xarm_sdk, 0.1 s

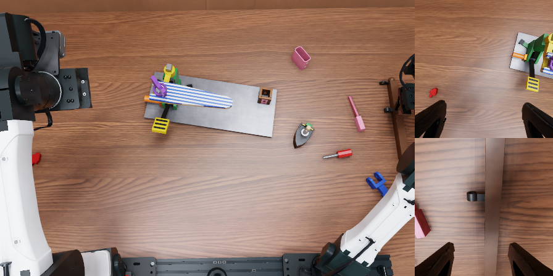R 378 -493 81, 2 1 -100, -5 -100 -1, 52. L 331 286 323, 48 3 -88, 6 -100 0, 69. Camera 27 32 912, 33 -1 -95, -2 -100 0
right.set_servo_cartesian([377.5, -493.1, 80.6, -179.3, -1.3, -2.6])
right.set_gripper_position(473)
left.set_servo_cartesian([330.9, 286.1, 322.7, 180.0, -28.4, 3.3])
left.set_gripper_position(631)

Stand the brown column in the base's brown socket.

right.set_servo_cartesian([375.4, -501.7, 74.9, -179.7, -0.8, -3.4])
right.set_gripper_position(465)
left.set_servo_cartesian([331.1, 285.9, 322.7, 180.0, -28.5, 3.3])
left.set_gripper_position(637)
